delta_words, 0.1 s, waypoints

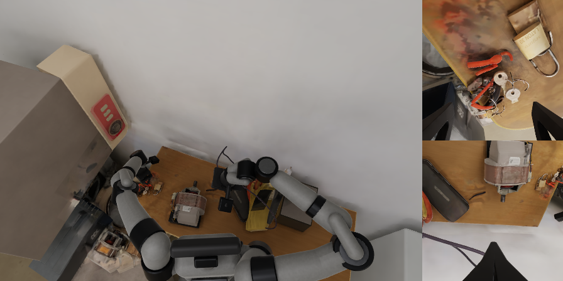R 19 884 342, -24 97 9, -96 -25 11, 0. L -388 1275 535, 1 99 -16, 69 -13 -71, 66. Camera 1366, -2 85 52, 100 2 0

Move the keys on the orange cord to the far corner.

R left 1 up 1 near 2 tipaway 0 L left 3 down 19 away 1 tipaway 1 cw 4 tipleft 5 open 1
